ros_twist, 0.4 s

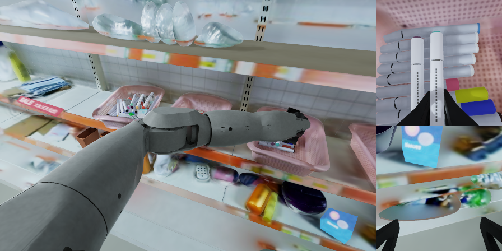R 600 -278 -201, 79 -8 -61, 1 -99 14, 89. L 854 106 34, 65 16 -74, 11 -99 -11, 14. Base. Head 33 36. Camera 112 80 546, 66 46 -59, 57 -82 1

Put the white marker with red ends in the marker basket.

right_twist: {linear: {x: 0.000, y: 0.000, z: 0.000}, angular: {x: 0.00, y: 0.00, z: 0.00}}
right_gripper: {position: 0.089}
left_twist: {linear: {x: 0.003, y: 0.003, z: 0.000}, angular: {x: -0.01, y: -0.01, z: 0.02}}
left_gripper: {position: 0.028}
cmd_vel: {linear: {x: 0.000, y: 0.000}, angular: {z: 0.000}}
head: {pan: 0.00, tilt: 0.00}
